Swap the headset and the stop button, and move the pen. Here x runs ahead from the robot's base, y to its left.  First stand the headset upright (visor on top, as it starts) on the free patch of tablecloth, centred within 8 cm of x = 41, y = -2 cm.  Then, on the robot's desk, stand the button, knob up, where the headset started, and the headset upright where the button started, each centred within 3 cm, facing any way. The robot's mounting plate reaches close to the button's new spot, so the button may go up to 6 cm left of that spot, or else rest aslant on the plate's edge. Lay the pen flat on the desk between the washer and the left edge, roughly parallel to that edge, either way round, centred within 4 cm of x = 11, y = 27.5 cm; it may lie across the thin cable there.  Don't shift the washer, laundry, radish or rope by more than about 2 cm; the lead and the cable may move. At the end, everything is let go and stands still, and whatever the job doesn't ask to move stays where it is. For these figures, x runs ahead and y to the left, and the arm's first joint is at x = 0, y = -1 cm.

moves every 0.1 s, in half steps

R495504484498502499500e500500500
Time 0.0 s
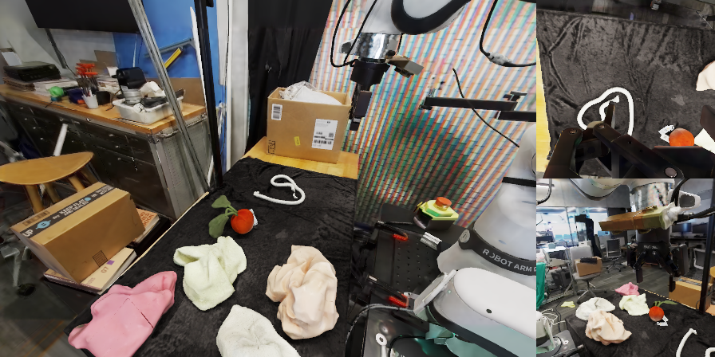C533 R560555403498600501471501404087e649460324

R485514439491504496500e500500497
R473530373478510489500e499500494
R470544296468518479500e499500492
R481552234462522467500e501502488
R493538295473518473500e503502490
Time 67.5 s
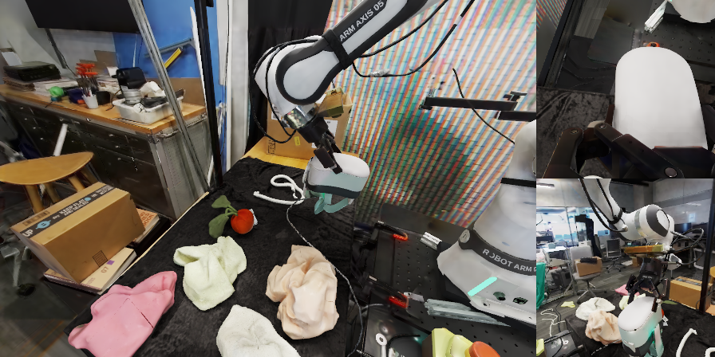C533 R556576389567574490476509403086e599464347

R605444506495508496490
R584468505495506496490
R584476508495504494490
R587478510495504494490
R596476512495506494490
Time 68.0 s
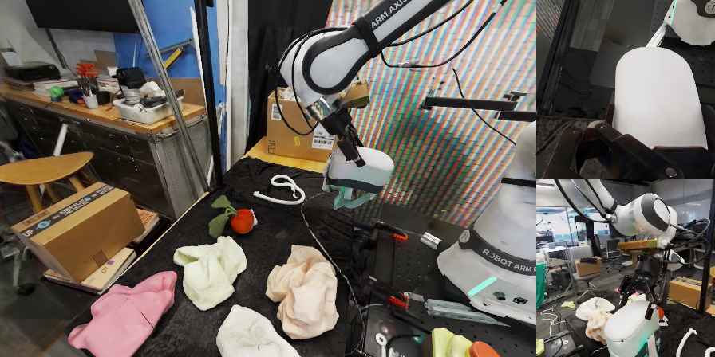C533 R570572389567573486471509405086e609460344

R582476511496504495490
R584472510495504496490
R587472510497504498490
R597472510495506496490
R583474509497504498490
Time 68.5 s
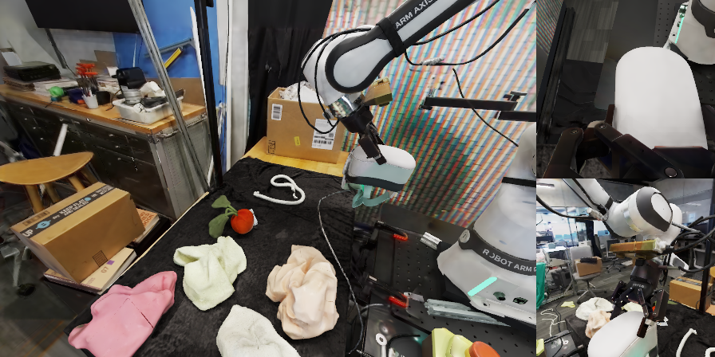C533 R585571391568571482466510407086e618458341

R586476509497504498490
R590476507497504498490
R597478507498504496490
R580480507
R584482505
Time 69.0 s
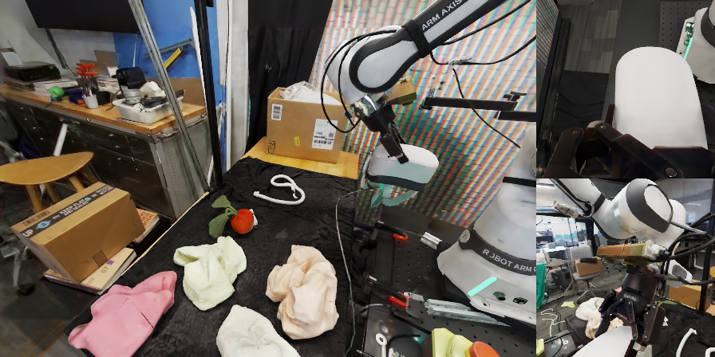C533 R602570391569569479461510408086e627457337

R586484504496500499490
R596486504
R581486505
R582490504499500502490
R583494502
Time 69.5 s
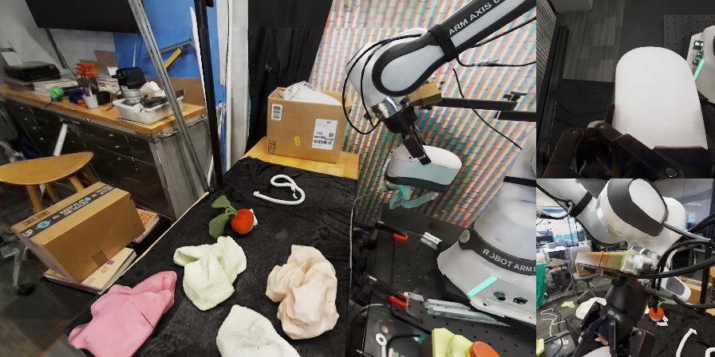C533 R616570389569568476460509409086e636457332

R593496502
R576496504
R579496504
R584496505
R594498505
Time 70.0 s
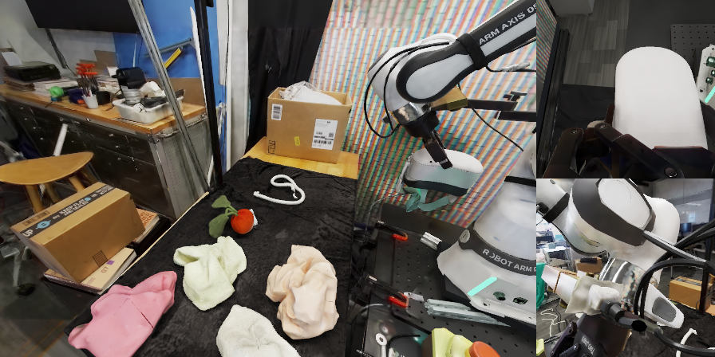C533 R631572388569568476460509409086e644458325

R578496506
R570510502
R559520504
R556526505
R551524508
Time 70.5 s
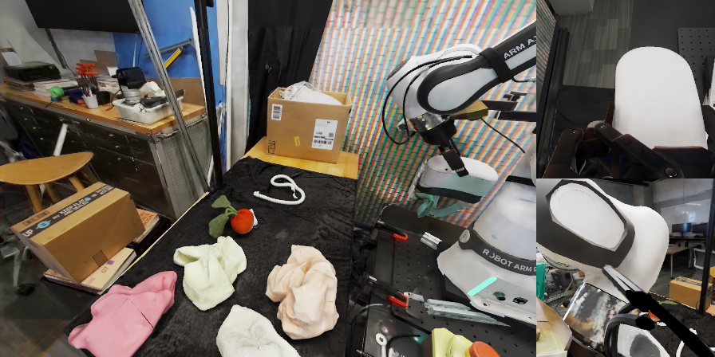C533 R642577386569569477460509409086e649460320

R539520511
R528516513
R521514515
R517510518
R517508520
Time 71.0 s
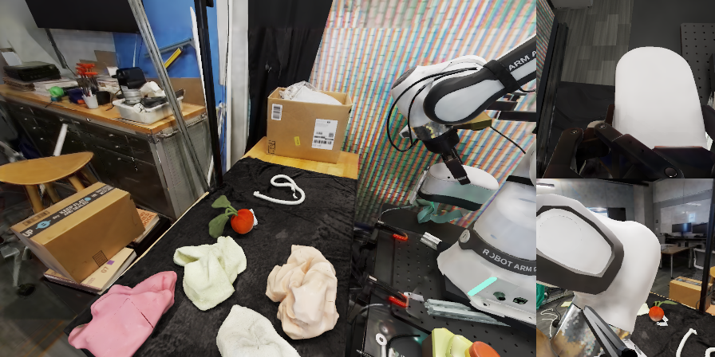C533 R645583384567571478461508408086e649460320

R517508520
R516508522499502494490
R516508522499502494490
R516502522500502493490
R516498522500502493490
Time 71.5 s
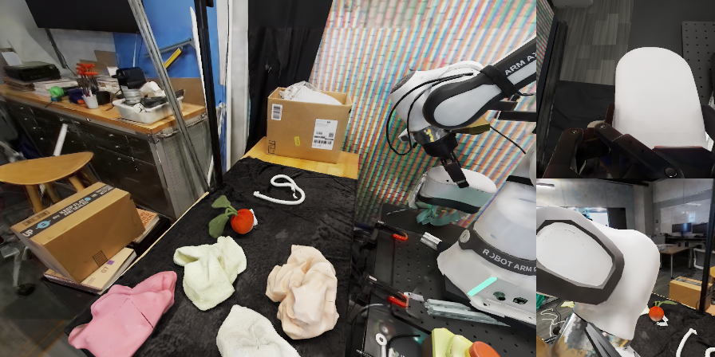C533 R645585384567570478461508408086e648460322

R515498524502502494490
R515498524502502494490e484494525
R513498522502502494490
R513498522502502494490
R509498522
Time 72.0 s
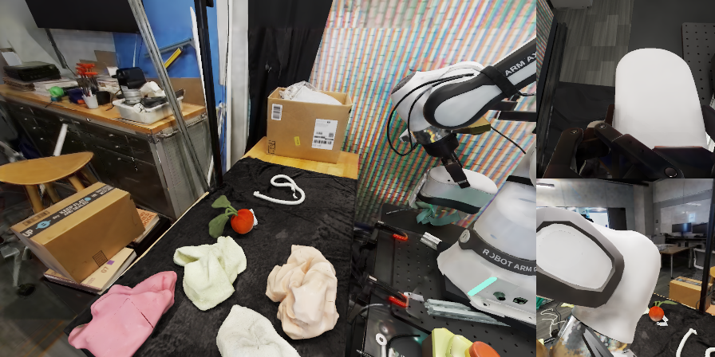C533 R646585384568570477461508408086e648460322

R506496522
R505496524
R505496524
R505496524
R503496522
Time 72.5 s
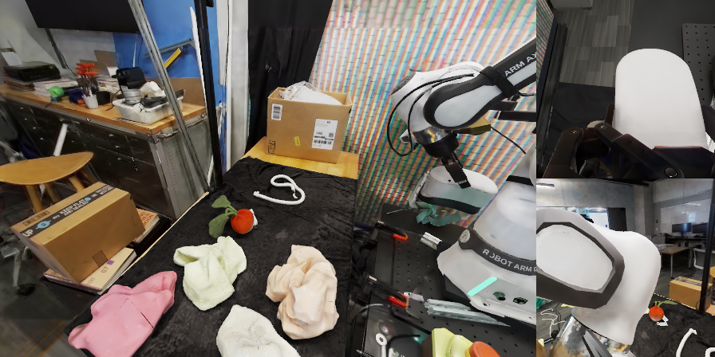C533 R646585384568570477461508408086e648460322

R503496522
R503496522
R503496522
R503496522
R503496522
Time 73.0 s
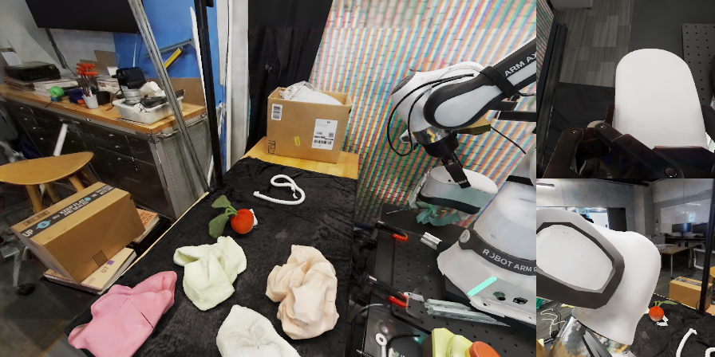C533 R646585384568570477461508408086e648460322

R503496522
R503486522504502501490
R503476522506502505490
R503480522507502508490
R502484521507502508490
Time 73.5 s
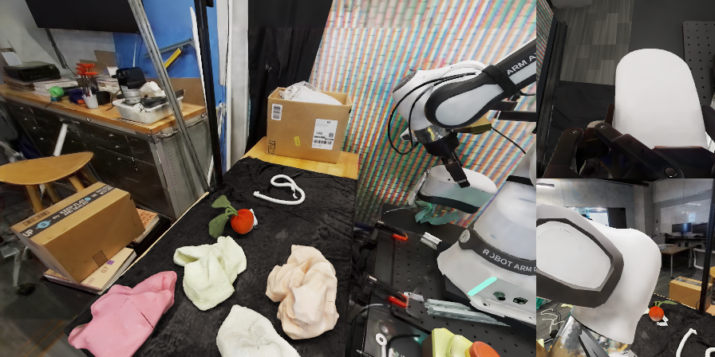C533 R646585385567571478461508408086e649460321

R504492518504500505490
R506498515
R506500512
R507496510
R507496510
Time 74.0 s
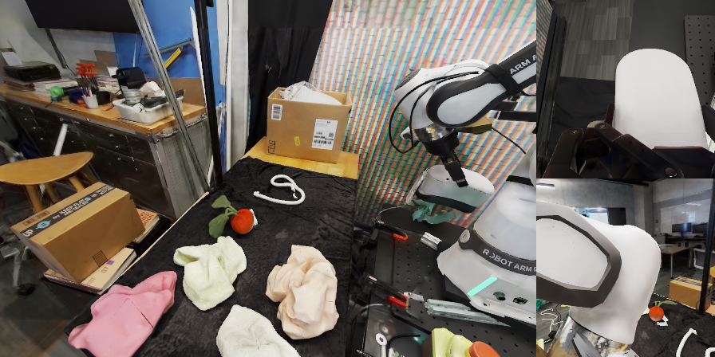C533 R646586386565573478460509409086e650460321

R507496510
R507496510
R507496510
R507496510
R506496509
R504496508
R502496507
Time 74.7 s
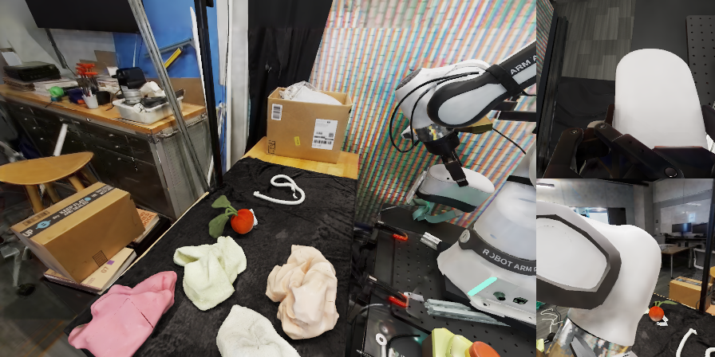C533 R647586386565573479460509409086e650460320

R501496506
R499496504
R499496504
R500496503
R499496502
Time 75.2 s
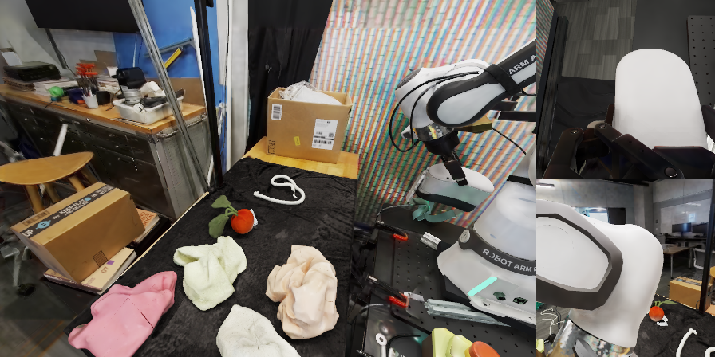C533 R647586387565573479461509409086e649460321

hold
hold
hold
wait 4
R500498497500500500514
hold
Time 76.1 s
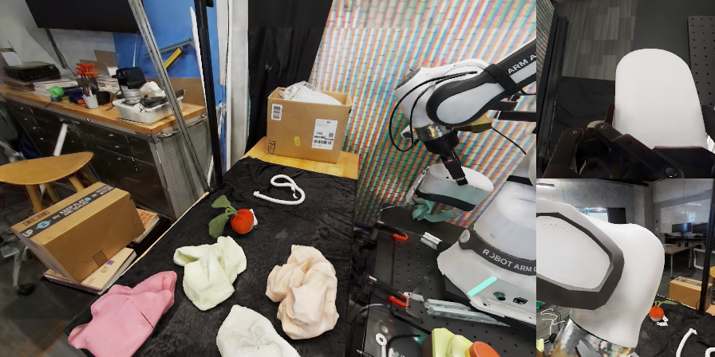C533 R647585387565573479461509408086e649460321

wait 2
R499502494
R498504493
R498504493
R498504493
R498504493
R498504493
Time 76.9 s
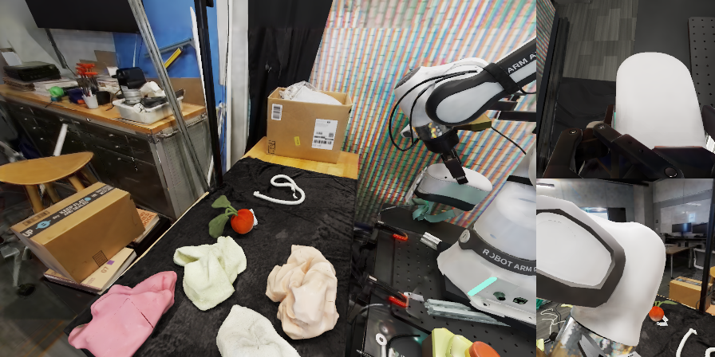C533 R647585388566572479461509408087e649460321

R498504493
R499504494
R498502496
hold
hold
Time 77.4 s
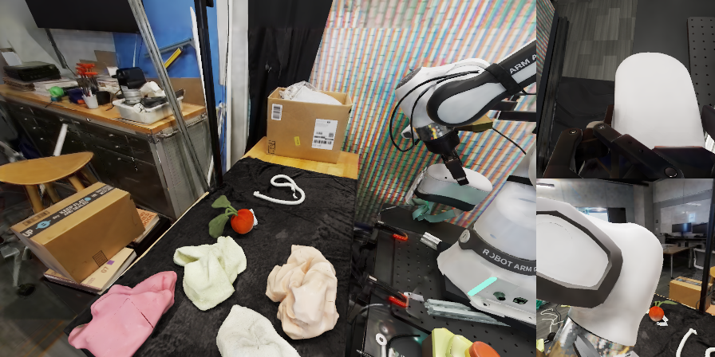C533 R647585387566573479461509408087e650460320

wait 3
R498496499
R498490499
R498484499
R500480500
R497474500
R496470502
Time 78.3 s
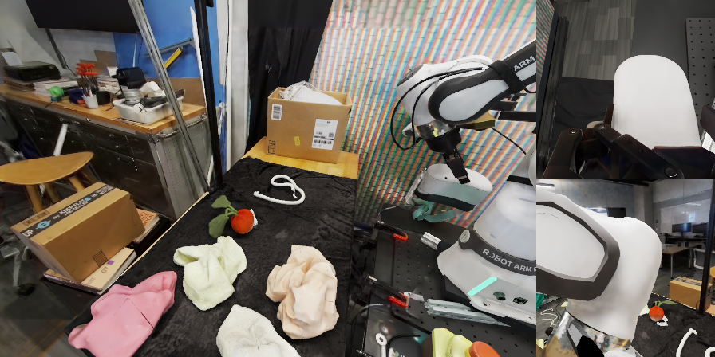C533 R647583386565573479460509409087e651461318

R485454506
R474440511
R447428525
R422422534
R416426540
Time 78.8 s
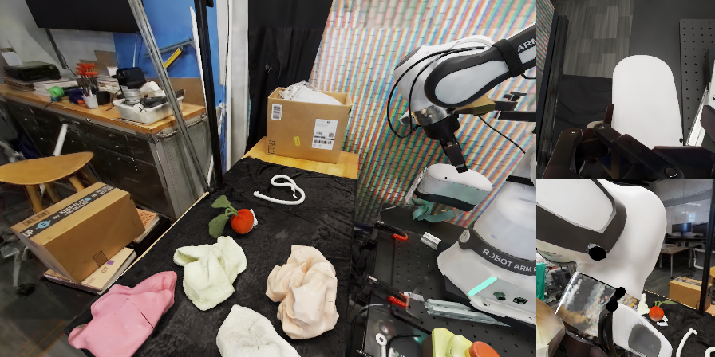C533 R641575387564574479460509409087e653462316

R419434539
R446458532498500493500
R469476525498502493500
R488490516496502492500
R496496512498504493500
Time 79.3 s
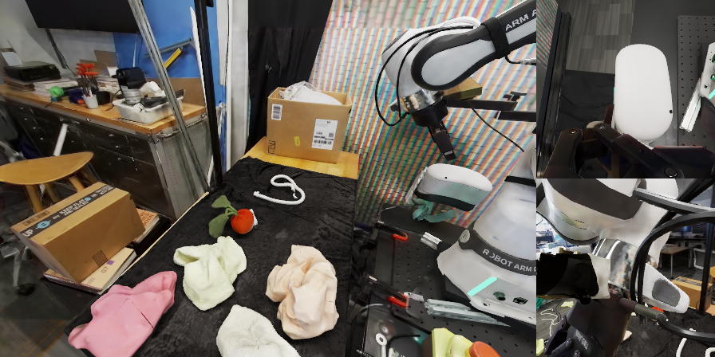C533 R631567391564574480461509408087e650461319

R497496510498504493500
R496494512499502494500
R494494511
R497496508
R498500503
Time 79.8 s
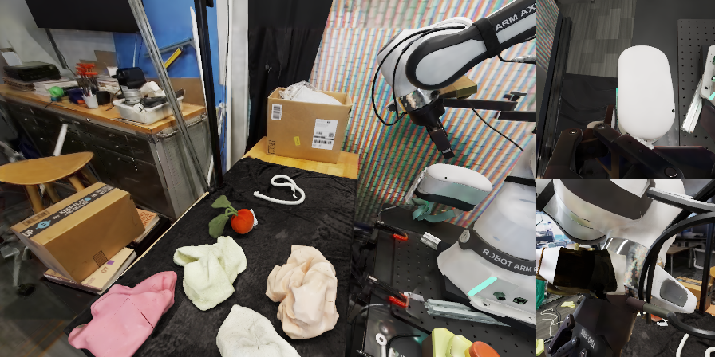C533 R631567392566573479461509408087e648460322

hold
hold
hold
hold
hold
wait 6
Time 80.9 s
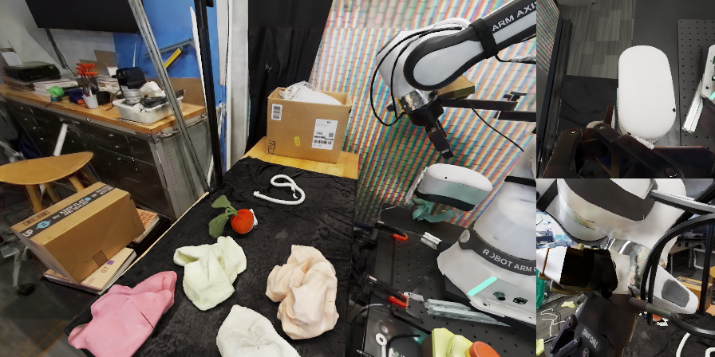C533 R631567392566572479461510409087e648459322

hold
hold
hold
hold
